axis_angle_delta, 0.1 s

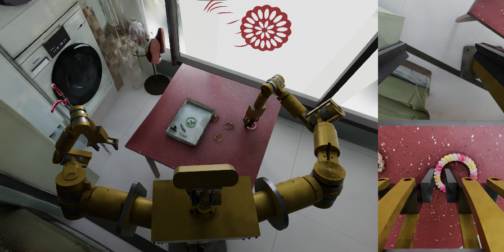R 506 -351 15, 4 1 -100, 20 -98 -1, 15. L 346 485 91, -2 -1 -100, 1 -100 1, 91. Camera -160 41 1217, 49 -1 -87, -4 -100 -1

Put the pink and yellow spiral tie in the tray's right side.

right position: -0.1 -0.2 0.2; rotation: -0.97 -0.09 0.22 0.3; gripper: 0.4
left position: 0.0 0.0 0.0; rotation: -0.25 -0.93 0.26 0.1
